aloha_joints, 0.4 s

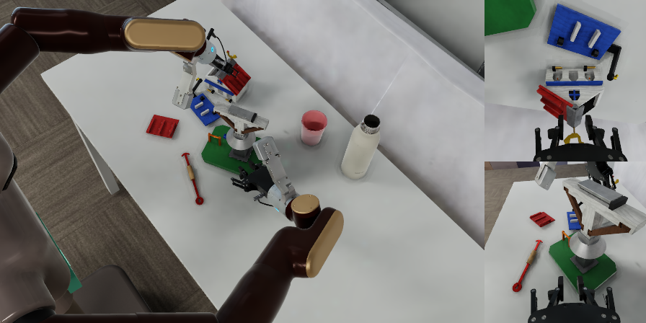R joints 72 30 -89 -51 57 -4 60, 531 -42 100, 5 87 -48, 100 -7 -2, 22. L joints -93 24 108 -53 33 -26 -54, 660 238 113, 47 16 -87, -34 94 -1, 34. Camera 154 -519 1218, 30 39 -87, 80 -60 0
[-1.630, 0.413, 1.881, -0.921, 0.568, -0.447, -0.944, 0.52, 1.253, 0.530, -1.560, -0.889, 1.001, -0.075, 1.042, 0.33]

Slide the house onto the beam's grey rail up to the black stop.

[-1.607, 0.382, 1.889, -0.861, 0.580, -0.450, -0.923, 0.54, 1.253, 0.530, -1.560, -0.889, 1.001, -0.075, 1.042, 0.35]
